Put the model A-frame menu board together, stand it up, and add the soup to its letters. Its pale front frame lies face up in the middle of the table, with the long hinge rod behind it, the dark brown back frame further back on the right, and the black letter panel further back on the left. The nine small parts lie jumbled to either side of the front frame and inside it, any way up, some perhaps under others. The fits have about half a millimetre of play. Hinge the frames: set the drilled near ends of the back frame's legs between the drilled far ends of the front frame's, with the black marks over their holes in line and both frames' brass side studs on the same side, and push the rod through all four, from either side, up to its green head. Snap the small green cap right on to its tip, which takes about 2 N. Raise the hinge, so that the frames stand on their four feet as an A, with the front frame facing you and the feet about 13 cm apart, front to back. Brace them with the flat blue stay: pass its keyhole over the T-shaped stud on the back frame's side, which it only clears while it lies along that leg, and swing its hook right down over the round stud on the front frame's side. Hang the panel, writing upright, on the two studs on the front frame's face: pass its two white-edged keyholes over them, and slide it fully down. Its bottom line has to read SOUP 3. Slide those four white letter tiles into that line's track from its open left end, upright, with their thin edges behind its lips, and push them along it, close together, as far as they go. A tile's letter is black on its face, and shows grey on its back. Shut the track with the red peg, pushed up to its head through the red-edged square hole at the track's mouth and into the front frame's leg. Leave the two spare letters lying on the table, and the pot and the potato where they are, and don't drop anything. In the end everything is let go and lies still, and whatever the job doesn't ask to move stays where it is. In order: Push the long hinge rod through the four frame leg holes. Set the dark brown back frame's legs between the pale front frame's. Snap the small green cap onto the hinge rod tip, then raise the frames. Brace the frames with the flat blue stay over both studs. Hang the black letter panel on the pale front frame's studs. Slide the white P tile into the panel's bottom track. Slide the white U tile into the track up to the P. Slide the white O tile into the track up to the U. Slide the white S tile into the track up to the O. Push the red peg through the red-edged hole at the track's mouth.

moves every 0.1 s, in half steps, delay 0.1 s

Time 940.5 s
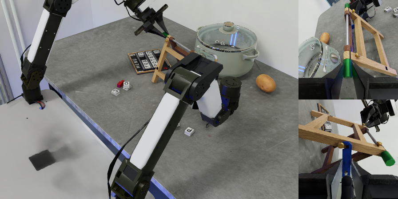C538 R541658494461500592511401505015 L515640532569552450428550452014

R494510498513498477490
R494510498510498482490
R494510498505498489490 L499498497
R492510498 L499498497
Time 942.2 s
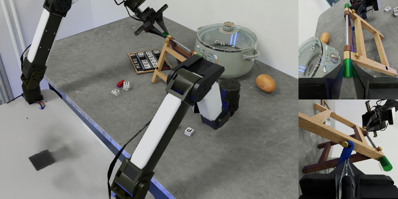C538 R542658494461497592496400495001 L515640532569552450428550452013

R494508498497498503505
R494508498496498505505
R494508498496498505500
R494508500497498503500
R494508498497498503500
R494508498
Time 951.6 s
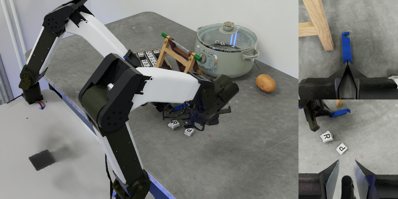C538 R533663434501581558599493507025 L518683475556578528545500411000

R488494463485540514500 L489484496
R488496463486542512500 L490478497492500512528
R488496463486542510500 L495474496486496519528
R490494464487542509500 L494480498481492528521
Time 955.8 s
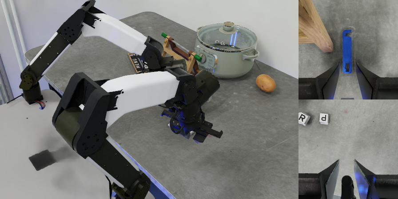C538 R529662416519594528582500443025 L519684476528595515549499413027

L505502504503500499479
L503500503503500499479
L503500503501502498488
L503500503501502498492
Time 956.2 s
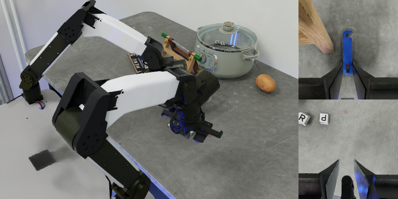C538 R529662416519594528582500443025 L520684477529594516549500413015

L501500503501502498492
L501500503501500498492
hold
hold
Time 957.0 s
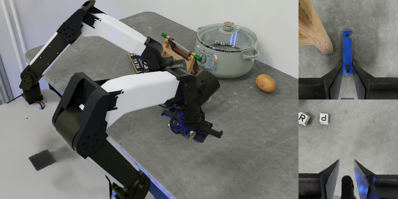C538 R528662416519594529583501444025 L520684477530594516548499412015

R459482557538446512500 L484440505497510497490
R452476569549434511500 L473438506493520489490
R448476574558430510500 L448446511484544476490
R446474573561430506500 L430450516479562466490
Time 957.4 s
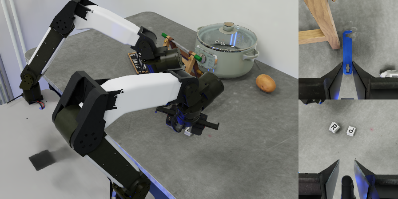C538 R522659426499584554595517475025 L515676478533594511541496409015

R444474573565434499500 L429444512477574453490
R445472571570438497500 L436438510478578443490
R447468569575444494500 L446440500482578436490
R447466571578448493500 L453440490484578430490
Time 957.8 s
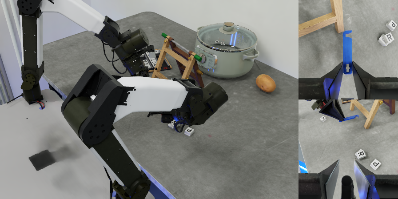C538 R513655439472557577596520520025 L499669484554582480499477403015

R447464569580454491500 L465438479485576426490
R450462568583458490500 L470438474486574424490
R453462565580468491500 L482436465487568419490
R463462560574476491500 L487438460488564417490
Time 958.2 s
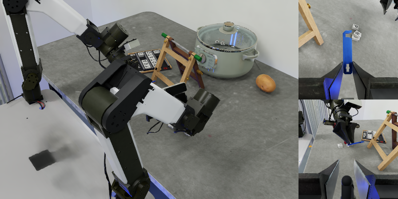C538 R503652452450519585586498551025 L491662482566553447450478416015

R472464535552486495500 L495452469492542443490
R465468531533492495500 L494454471492536439490
R460476536515496498500 L493454469487538427490
R471492541 L490456470488536431490
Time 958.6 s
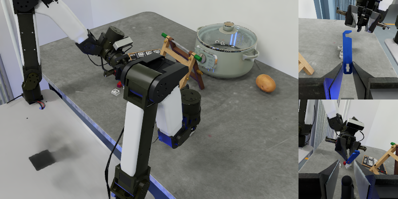C538 R497646460441497581580478557025 L490656477565522427426499433015

R482502536498504506500 L489452476491528443490
R491506522496504505500 L491464482495516463490
R496506513497504503500 L491478487496510478490
R500506506 L494486492497508491490
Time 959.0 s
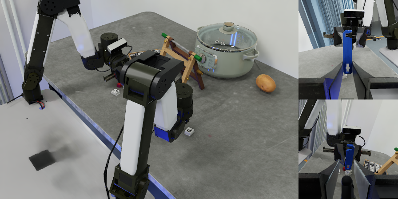C538 R493645465441495581579477557025 L490651474559500419421519442015

R501506504 L494492494496506499490
R501506503 L495494494
R501506503 L497496495
R503506503 L497498495
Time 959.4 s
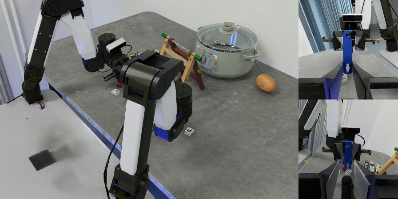C538 R493645466441495581580478556025 L489650474557496418421522443015

R503506503 L497498495
R502504501
hold
hold
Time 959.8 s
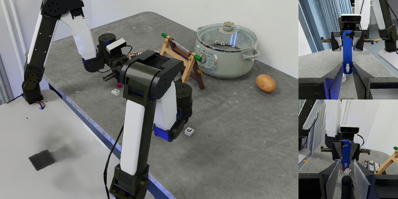C538 R493646466442495582580479556025 L489650473556496417420521444015

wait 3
R493500510497500497500
R486498519495500496500
R488498519495502496500
R491500516
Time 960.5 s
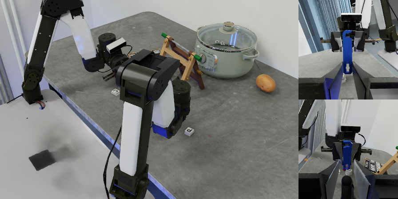C538 R491646468442498582580479556025 L489650473556496417420521444015

R493500515
R491498514
R494498513
R495498511
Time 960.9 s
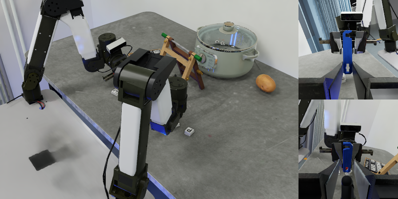C538 R490646470443499582580479556025 L489650473556496417420521444015

R496500511
R497500510
R498498506
R499498504
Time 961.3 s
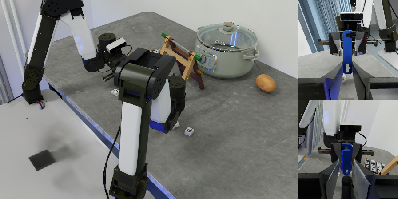C538 R489646472443499582581479556025 L489650473556496417420521444015

hold
R499498502501500498481
R500498500501500498481
R500496500500500500491
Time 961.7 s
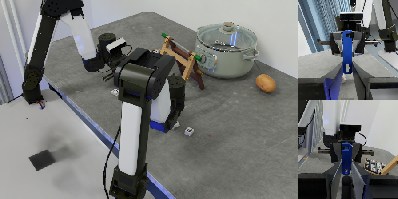C538 R489646472443500582581479555015 L489650473556496417419521445015

R500498500500498500492
R500498500500498500492
hold
hold
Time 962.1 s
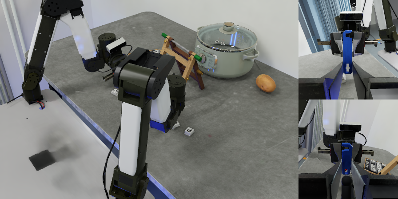C538 R489646472443500582581479556015 L489650473556496417419521445015

hold
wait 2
L500500500500500500514
L500500500500500500509
L500500500500500500506
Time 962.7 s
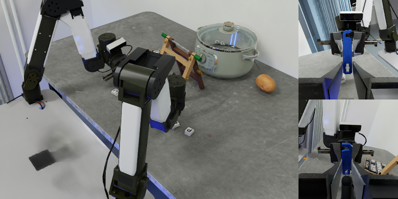C538 R489646472443500582581479556015 L489649473556496417420521444020

hold
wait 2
L487502521
L475504540
R506500494 L479506542503496505521
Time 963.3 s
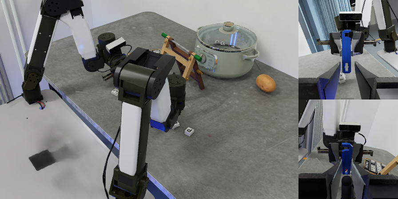C538 R489646472443500582581479556015 L488649475556496417420521445024

R512502487 L490508532503492509521
R529504494499502497490 L517510518506470529513
R543506503498502493490 L541518515509450547500
R570512517495504490490 L562526511508432557500
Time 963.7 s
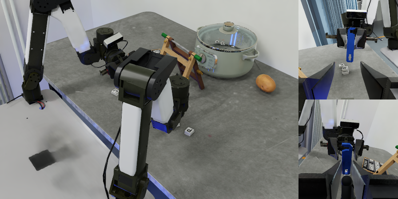C538 R493646471444500583581478555015 L488649481565504424425514436044

R588518525491506489490 L568536511506426561500
R601524531490506486490 L573530514504420556500
R606526531490504486490 L572524518503416551500
R608528531490504486490 L569522519501412544500
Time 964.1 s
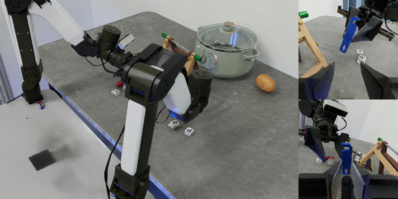C538 R511647477448507585581473552015 L500654481585534460458497409044

R606528529490504486490 L566518518501410538500
R604526528490504486490 L563520520501408532500
R604526528490504486490 L561520521502406528500
R590526526490502486490 L551520524502410521500
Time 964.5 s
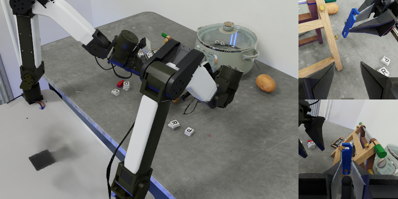C538 R532650483453517587580467549015 L514657482584554507511495401044

R577524522491502489490 L540520525504414516500
R550522522492502493490 L533524527503446509500
R530518524495502496490 L533528527503474503500
R506512529 L537528528502492501500
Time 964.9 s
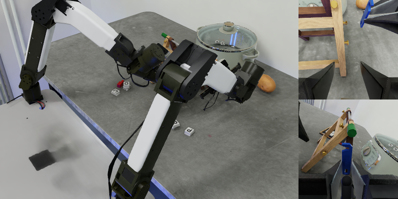C538 R546653487457523587579463549015 L522660484569561539550499413044

R490508532 L541526529
R485506529 L533518521
R489504522 L528514511
R496506513 L520506504
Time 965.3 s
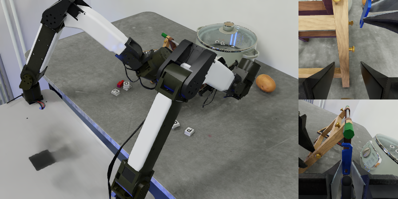C538 R545654492457524587578462549015 L528666489566562543554501416044

R497506510 L513504506
R498506506 L510502503
R499506504 L508500502
R499506502 L506500502
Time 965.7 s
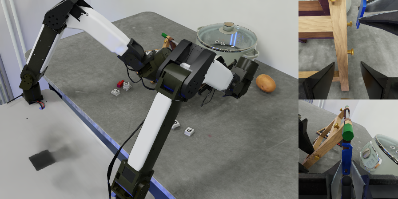C538 R545654493457524587578462549015 L529667490567561542553500415044

R499506502 L506498502
R499506504 L506498502
R499506504 L506500502
R499502502
hold
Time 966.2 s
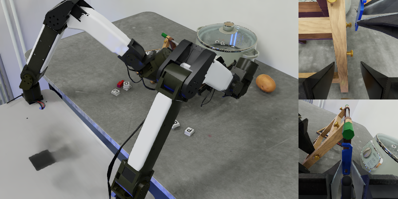C538 R545655494457525587579463549015 L530667490567561542553500415044

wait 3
R499502502498500499490
R498502506
R498502508497500497490
R496502507
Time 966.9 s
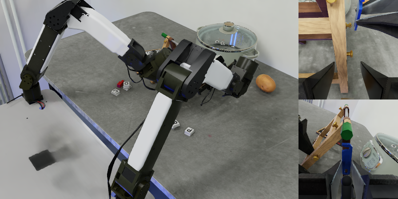C538 R545655494457525587579464550015 L530667490567561542553500415044

R496502505
R496502505
R499502504
hold
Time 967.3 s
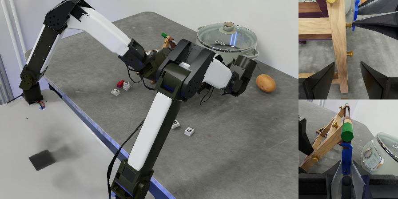C538 R544655495457527586579464550015 L530667490567561542553500415044

hold
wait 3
R499498502499500497490
R497498503
R497500503
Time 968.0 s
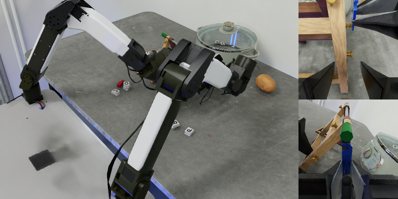C538 R544655496458527586578463550015 L530667490567561542553500415044

R496500501
R495498503
R494498505
R492498504
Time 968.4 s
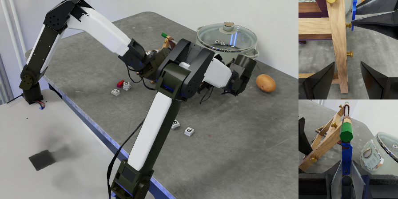C538 R544655496458528586578463550015 L530667490567561542553500415044

R492498506
R494498505
R494498505
R495498503
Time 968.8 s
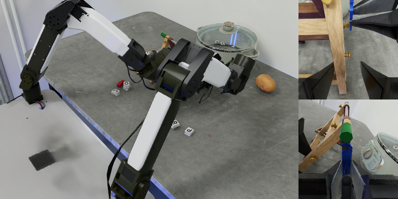C538 R544655497458528586578463550015 L530667490567561542553500415044

R495498503
R496498501
R496498501
hold
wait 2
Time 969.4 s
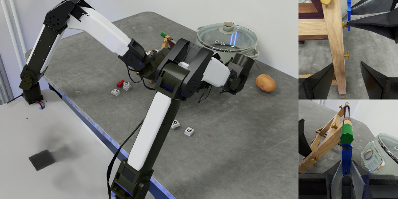C538 R543655497458528586578463550015 L530667490567561542553500415044

hold
hold
R501498498
hold
R501496498
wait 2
R498498499
R497498503
R496498505
R496500505
R496500507
R496500507
R496498505
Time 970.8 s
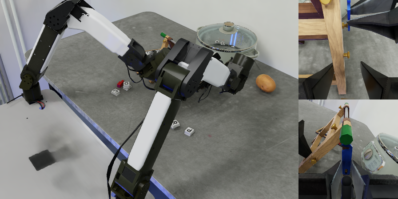C538 R543655497458528586579464550015 L530667490567561542553500415044

R496498505
R496500505
R497500503
R499498502
hold
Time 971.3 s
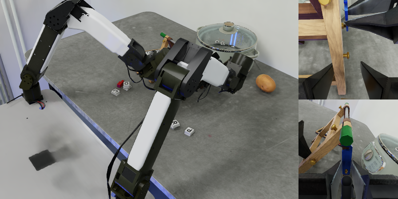C538 R542655498458528586578464550015 L530667490567561543553500415044

hold
R499500502
R499500504
R496500505
R496500507
R496500505
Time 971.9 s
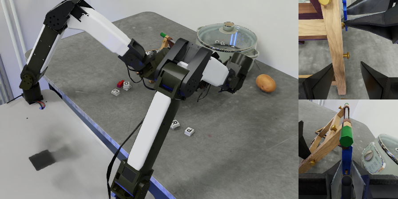C538 R542655498458528586578463550015 L530667490567561543553500415044

R499500504
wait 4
L497500501
L496500505
L480488496
